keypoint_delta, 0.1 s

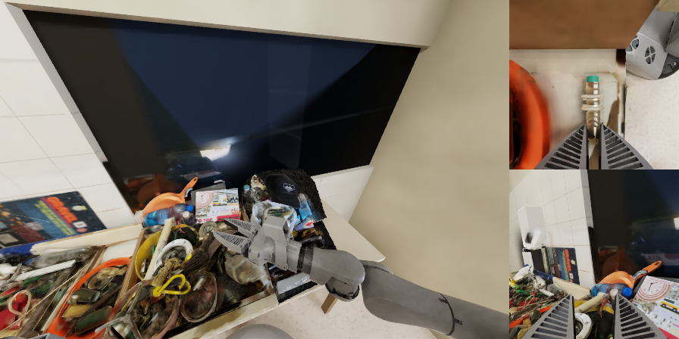R -102 398 310, -90 8 43, 43 10 90, 47. L -513 690 64, 16 98 6, 34 0 -94, 13. Base. Camera 711, 0 50 86, 100 0 0

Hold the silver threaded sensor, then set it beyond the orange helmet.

R500500500498500496502500504 L499493500494499512503500487 B500500500
